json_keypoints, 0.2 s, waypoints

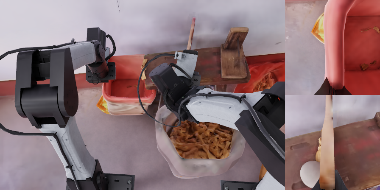R 368 -25 482, 82 -13 -56, -17 -99 -1, 7. L 383 276 392, 14 15 -98, 11 -99 -13, 2. Camera 3 6 1135, 39 14 -91, 6 -99 -13
{"right": {"points": [269.8, -9.0, 549.2, 370.3, -11.9, 482.3, 365.7, -38.6, 482.1]}, "left": {"points": [366.8, 258.5, 509.2, 384.3, 265.2, 390.1, 381.9, 287.0, 393.1]}}

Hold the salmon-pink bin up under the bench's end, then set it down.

{"right": {"points": [269.3, -11.3, 548.5, 368.8, -18.9, 481.1, 365.5, -38.7, 481.4]}, "left": {"points": [366.8, 258.5, 509.2, 384.1, 266.2, 390.3, 381.9, 285.9, 392.9]}}
